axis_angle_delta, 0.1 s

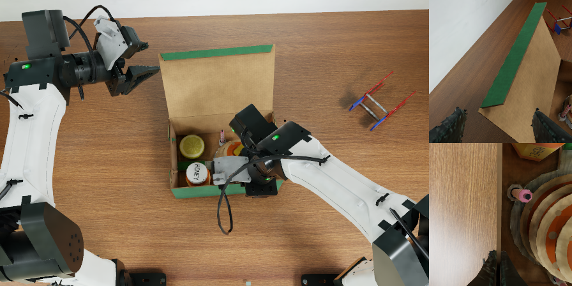R 224 -34 87, -3 24 -97, 100 7 -2, 2. L 426 164 282, 46 -78 -43, -89 -44 -14, 54. Camera 17 12 867, 36 3 -93, 0 -100 -3

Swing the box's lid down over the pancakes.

right gripper: 0.0
left position: 0.1 0.6 -0.7; rotation: -0.72 0.69 -0.04 13.8; gripper: 5.4
